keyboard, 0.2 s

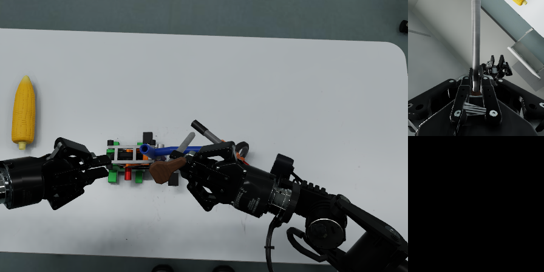R -45 718 183, -92 1 39, -28 68 -67, 12. L -178 751 179, 75 58 31, 30 -72 62, 24. Camera 1044, 0 95 30, 100 0 0

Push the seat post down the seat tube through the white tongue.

R> a9 r6 w5 k3 e4 x12 L> a29 f2 s8 q4 z2
